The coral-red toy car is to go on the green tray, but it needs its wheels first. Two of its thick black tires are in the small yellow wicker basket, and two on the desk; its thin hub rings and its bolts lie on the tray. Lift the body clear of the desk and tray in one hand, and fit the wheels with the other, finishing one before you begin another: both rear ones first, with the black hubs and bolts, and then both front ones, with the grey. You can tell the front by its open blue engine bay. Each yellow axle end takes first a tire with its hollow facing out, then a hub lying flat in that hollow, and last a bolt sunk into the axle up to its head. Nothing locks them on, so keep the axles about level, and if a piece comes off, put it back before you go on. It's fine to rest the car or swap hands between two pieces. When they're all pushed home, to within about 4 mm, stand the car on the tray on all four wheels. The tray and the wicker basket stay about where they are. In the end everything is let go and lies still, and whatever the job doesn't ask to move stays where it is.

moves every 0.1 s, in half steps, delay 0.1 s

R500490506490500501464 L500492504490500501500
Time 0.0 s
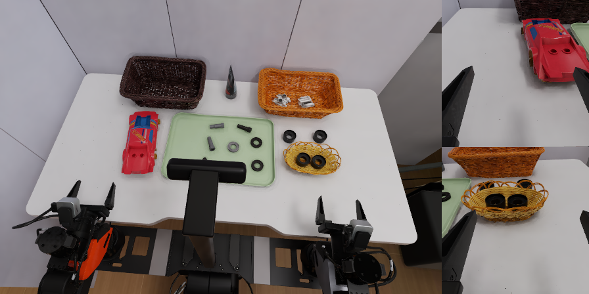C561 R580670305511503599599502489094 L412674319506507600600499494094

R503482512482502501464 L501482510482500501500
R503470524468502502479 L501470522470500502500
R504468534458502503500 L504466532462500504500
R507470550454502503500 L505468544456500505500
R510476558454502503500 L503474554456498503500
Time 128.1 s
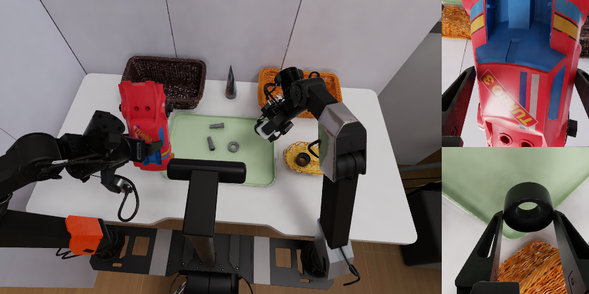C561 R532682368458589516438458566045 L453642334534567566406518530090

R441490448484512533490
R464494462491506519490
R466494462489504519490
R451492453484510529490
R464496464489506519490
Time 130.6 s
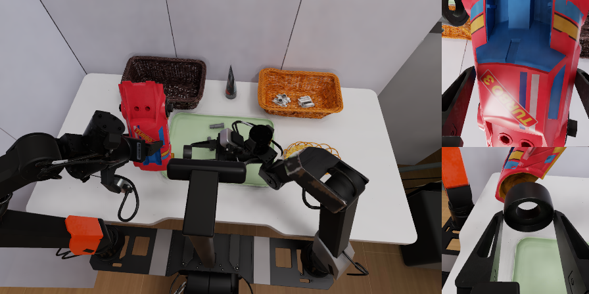C561 R478658332400501500500498600045 L453642334534567566406518530090

R486508495496498500490
R482508495
R482508495498500502490
R490506497
R496506496
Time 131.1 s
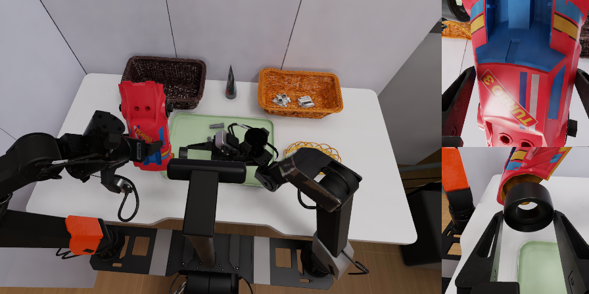C561 R475659331400500501501499600045 L453642334534567566406518530090

R498506498
R498504498
R498506498
R498506496
R498504496
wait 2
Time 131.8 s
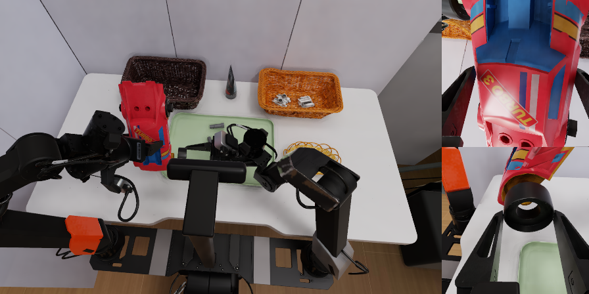C561 R475659331400500500500499600045 L453642334534567566406518530090

hold
R496506498498502498490
R494510494498504496490
R490510495
R490506497
R490504501
R492504500
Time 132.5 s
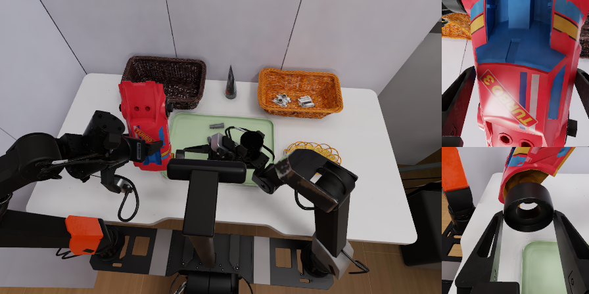C561 R473661330400502502502501600045 L453642334534567566406518530090

R494498502
R498492504
R498492500
R498494494
R496498498
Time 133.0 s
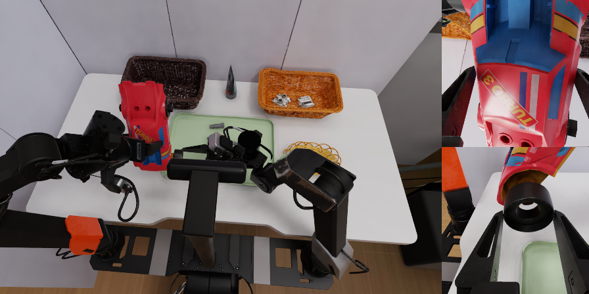C561 R472661330400502502502502600045 L453642334534567566406518530090

R496500502
R494500502
R492500500
R494500500
hold
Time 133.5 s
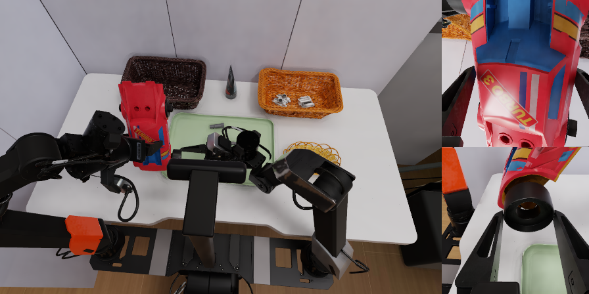C561 R471661330400502502502501600045 L453642334534567566406518530090

hold
hold
R494500498500500496490
R488498499500498494490
R484496499500498492490
R484496501500498492490
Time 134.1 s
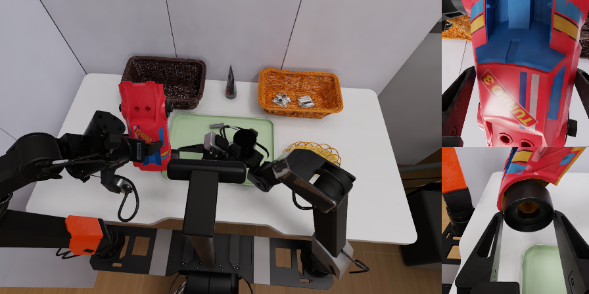C561 R469660330400505501501501600045 L453642334534568566406518530090

R492496500500500494514
R498498500502500498512
R500498498502500500508
hold
hold
